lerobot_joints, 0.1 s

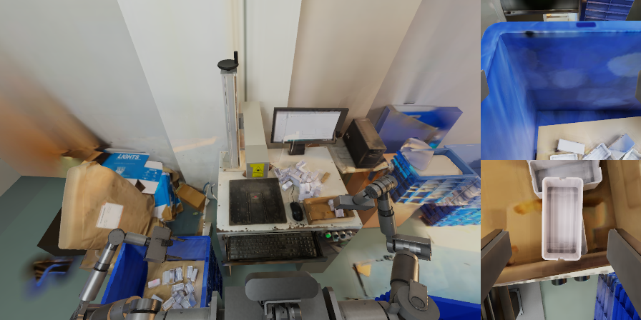R joints 162 -51 -110 -97 56 135 32, 483 -451 104, 31 -4 -95, -13 -99 0, 51. L joints -89 -39 85 -119 -107 88 62, 344 391 23, -2 -81 -58, -100 3 0, 80. Camera -74 80 1084, 69 -1 -72, -4 -100 -3
{"right_j1.pos": 162.1, "right_j2.pos": -51.4, "right_j3.pos": -109.6, "right_j4.pos": -96.8, "right_j5.pos": 55.6, "right_j6.pos": 134.6, "right_j7.pos": 32.3, "right_grip.pos": 64, "left_j1.pos": -89.4, "left_j2.pos": -38.8, "left_j3.pos": 84.7, "left_j4.pos": -118.6, "left_j5.pos": -106.6, "left_j6.pos": 87.7, "left_j7.pos": 62.3, "left_grip.pos": 99}

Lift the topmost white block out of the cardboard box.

{"right_j1.pos": 161.0, "right_j2.pos": -51.3, "right_j3.pos": -110.1, "right_j4.pos": -96.4, "right_j5.pos": 54.7, "right_j6.pos": 133.3, "right_j7.pos": 32.8, "right_grip.pos": 64, "left_j1.pos": -89.4, "left_j2.pos": -38.8, "left_j3.pos": 84.7, "left_j4.pos": -118.6, "left_j5.pos": -106.6, "left_j6.pos": 87.7, "left_j7.pos": 62.3, "left_grip.pos": 100}
